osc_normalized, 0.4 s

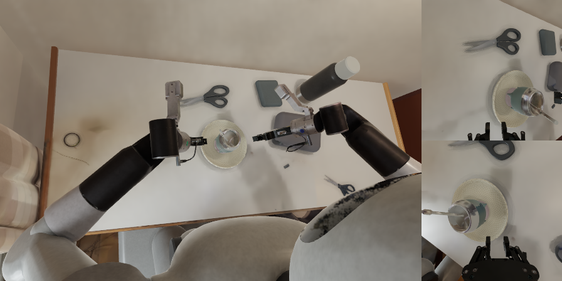R 339 -243 109, 3 42 -91, 32 -86 -39, 25. L 319 -3 112, 18 -50 -85, 0 -86 50, 22. Camera 148 198 850, 22 -32 -92, -8 -95 31

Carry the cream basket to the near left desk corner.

[-0.016, -0.060, -0.199, 0.129, 0.232, -0.358, 0.28, 0.000, 0.000, 0.000, 0.000, 0.000, 0.000, 0.40]
